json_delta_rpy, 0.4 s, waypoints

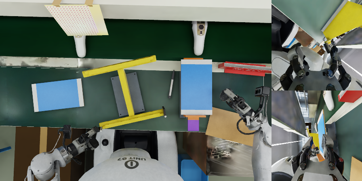R 317 -389 136, 75 64 -17, -7 -18 -98, 30. L 116 175 72, 41 -71 -57, 68 -18 71, 90. Camera 298 -12 962, 3 1 -100, 0 -100 -1

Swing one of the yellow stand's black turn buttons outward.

{"right": {"position": {"x": -16.2, "y": 4.0, "z": -27.7}, "rotation": {"roll": 5.9, "pitch": -2.3, "yaw": -1.2}}, "left": {"position": {"x": 0.5, "y": 1.5, "z": 13.5}, "rotation": {"roll": 0.1, "pitch": 0.4, "yaw": -0.1}}}
